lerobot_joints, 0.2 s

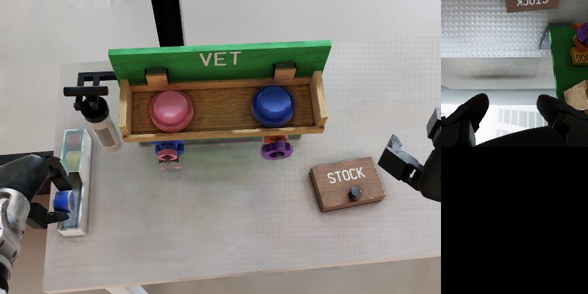R joints -44 -105 68 -11 -61 2 -60, 297 -228 232, 79 -1 -61, 1 100 0, 56, tips -14 49 130, -16 114 128, -47 42 59. L joints -43 69 -66 31 -18 -1 -2, 319 285 68, -13 -37 -92, 99 -3 -12, 35, tips 8 62 125, 9 105 132, 45 42 55. Camera 51 56 776, 43 -4 -90, -10 -100 0
{"right_j1.pos": -43.6, "right_j2.pos": -105.1, "right_j3.pos": 67.8, "right_j4.pos": -11.0, "right_j5.pos": -61.0, "right_j6.pos": 1.6, "right_j7.pos": -59.8, "right_grip.pos": 58, "right_thumb_x.pos": -14.3, "right_thumb_y.pos": 49.2, "right_thumb_z.pos": 129.9, "right_index_x.pos": -16.1, "right_index_y.pos": 114.3, "right_index_z.pos": 127.6, "right_middle_x.pos": -47.5, "right_middle_y.pos": 42.1, "right_middle_z.pos": 59.1, "left_j1.pos": -43.3, "left_j2.pos": 68.6, "left_j3.pos": -66.0, "left_j4.pos": 31.3, "left_j5.pos": -17.8, "left_j6.pos": -1.2, "left_j7.pos": -1.7, "left_grip.pos": 37, "left_thumb_x.pos": 7.9, "left_thumb_y.pos": 61.9, "left_thumb_z.pos": 125.2, "left_index_x.pos": 8.9, "left_index_y.pos": 105.5, "left_index_z.pos": 132.1, "left_middle_x.pos": 45.1, "left_middle_y.pos": 41.8, "left_middle_z.pos": 55.5}

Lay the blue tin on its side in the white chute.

{"right_j1.pos": -43.6, "right_j2.pos": -105.1, "right_j3.pos": 67.8, "right_j4.pos": -11.0, "right_j5.pos": -61.0, "right_j6.pos": 1.6, "right_j7.pos": -59.8, "right_grip.pos": 63, "right_thumb_x.pos": -14.2, "right_thumb_y.pos": 49.4, "right_thumb_z.pos": 129.9, "right_index_x.pos": -15.9, "right_index_y.pos": 113.6, "right_index_z.pos": 127.6, "right_middle_x.pos": -47.5, "right_middle_y.pos": 42.1, "right_middle_z.pos": 59.1, "left_j1.pos": -43.3, "left_j2.pos": 68.5, "left_j3.pos": -66.2, "left_j4.pos": 31.5, "left_j5.pos": -17.5, "left_j6.pos": -1.1, "left_j7.pos": -1.6, "left_grip.pos": 14, "left_thumb_x.pos": 7.9, "left_thumb_y.pos": 62.0, "left_thumb_z.pos": 125.2, "left_index_x.pos": 8.9, "left_index_y.pos": 105.5, "left_index_z.pos": 132.1, "left_middle_x.pos": 45.1, "left_middle_y.pos": 41.8, "left_middle_z.pos": 55.5}
